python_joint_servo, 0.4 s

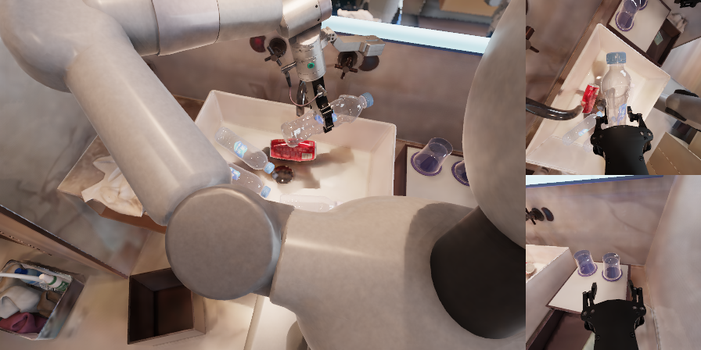R joints -42 12 31 -122 20 13 33, 356 -337 195, 93 22 -29, 23 -97 0, 71. L joints -125 48 124 -104 -95 62 -25, 390 140 305, 2 -30 -95, -82 -55 15, 44. Camera -95 159 804, 51 13 -85, 24 -97 -1
right.servo_j([-0.732, 0.205, 0.536, -2.134, 0.349, 0.218, 0.572])
right.gripper.move(0.071)
left.servo_j([-2.177, 0.839, 2.164, -1.809, -1.653, 1.084, -0.444])
left.gripper.move(0.044)

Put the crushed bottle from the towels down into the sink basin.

left.servo_j([-1.843, 0.504, 2.176, -1.616, -1.593, 1.025, -0.234])
left.gripper.move(0.000)
